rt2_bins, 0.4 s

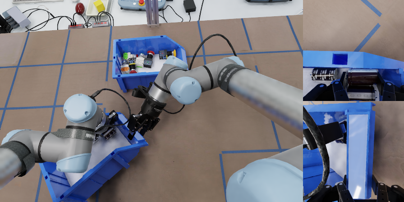R 369 81 94, -62 53 -58, 22 -60 -77, 52. L 410 204 63, 11 5 -99, 64 -77 3, 58. Camera 184 -19 814, 41 5 -91, -2 -100 -6

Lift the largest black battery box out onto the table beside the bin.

0 128 128 128 128 128 128 223 128 128 140 128 128 128 205
